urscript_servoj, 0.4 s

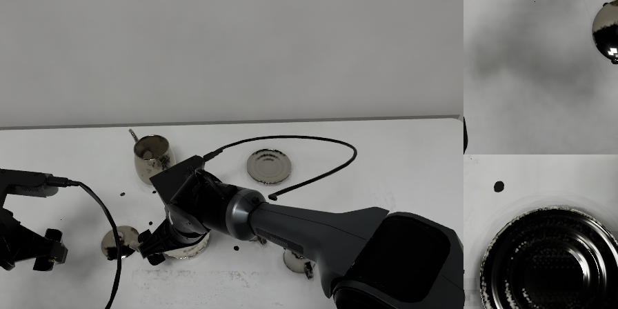R joints 50 139 -106 -12 36 22, 391 95 27, 37 24 -90, 55 -83 0, 99. L joints 6 86 -45 -10 31 21, 318 311 108, 35 -6 -94, -16 -99 0, 99. Camera 16 3 620, 69 0 -72, -2 -100 -2
servoj([0.8640, 2.4333, -1.8486, -0.2068, 0.6235, 0.3890]) # right
rq_move(2) # right
servoj([0.1022, 1.5008, -0.7797, -0.1741, 0.5421, 0.3701]) # left
rq_move(2) # left

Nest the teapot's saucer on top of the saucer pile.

servoj([0.8488, 2.4854, -1.9268, -0.1820, 0.6726, 0.3574]) # right
rq_move(0) # right
rq_move(0) # left
